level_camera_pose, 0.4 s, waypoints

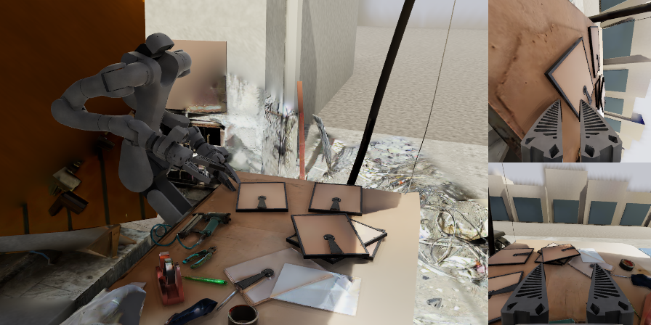R -99 599 1522, 87 35 -34, -35 -4 -93, 119. L -41 809 1931, 63 54 -56, 39 -84 -36, 44. Camera 842, 0 34 94, 100 0 0
R475650631587535466465496407119 L490702733563554444539416464044

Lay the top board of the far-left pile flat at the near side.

L485692738563555444540416463077
